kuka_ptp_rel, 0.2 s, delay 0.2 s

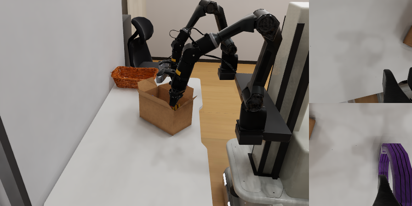R joints 18 113 -53 -1 31 28, 303 -210 122, 3 0 -100, -20 -98 -1, 40. L joints -1 82 -48 -5 42 12, 297 282 256, 25 -6 -97, -22 -98 0, 23. Camera 276 1183 758, 9 -87 -49, -99 -11 0

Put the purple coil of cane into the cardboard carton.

R: PTP_REL {A1 0.13, A2 0.07, A3 0.00, A4 -0.02, A5 0.01, A6 0.15}
R: GRIP(40.3)
L: GRIP(23.5)
